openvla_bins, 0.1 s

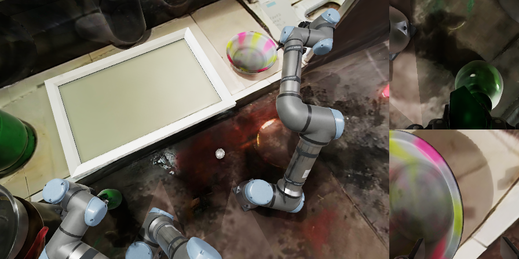R 512 -440 1222, -31 20 93, 86 47 18, 88. L -415 316 937, 5 41 91, -92 -32 20, 37. Camera 1263, 0 -35 -94

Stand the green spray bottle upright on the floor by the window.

128 128 128 128 128 128 254 143 117 134 128 134 144 0
